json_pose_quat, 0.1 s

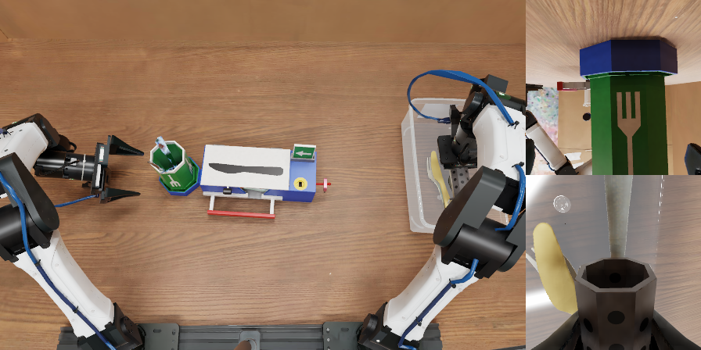R 369 -473 71, -7 -27 -96, -5 -96 27, 37. L 352 258 82, 4 -90 -44, 100 2 5, 93. Camera 53 -32 861, 35 1 -94, -1 -100 -1
{"right": {"position": [0.369, -0.473, 0.071], "rotation": [0.135, 0.990, -0.031, -0.032], "gripper": 0.037}, "left": {"position": [0.352, 0.258, 0.082], "rotation": [0.393, 0.604, 0.595, -0.356], "gripper": 0.093}}

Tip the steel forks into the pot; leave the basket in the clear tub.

{"right": {"position": [0.366, -0.472, 0.056], "rotation": [0.131, 0.990, -0.029, -0.044], "gripper": 0.000}, "left": {"position": [0.343, 0.289, 0.111], "rotation": [0.409, 0.693, 0.536, -0.255], "gripper": 0.092}}
